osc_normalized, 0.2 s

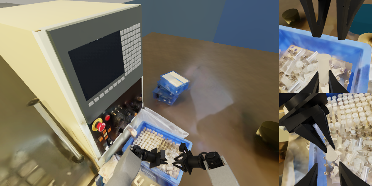R 492 -123 245, 28 72 -63, 81 -53 -25, 31. L 512 -76 201, -5 -86 -50, -98 14 -14, 14. Base. Camera 155 61 1049, 76 1 -65, -1 -100 -3

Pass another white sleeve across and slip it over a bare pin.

[0.010, 0.027, -0.020, -0.002, 0.006, -0.004, 0.29, -0.029, 0.002, -0.012, -0.038, 0.018, 0.023, 0.83, 0.000, 0.000, 0.000]
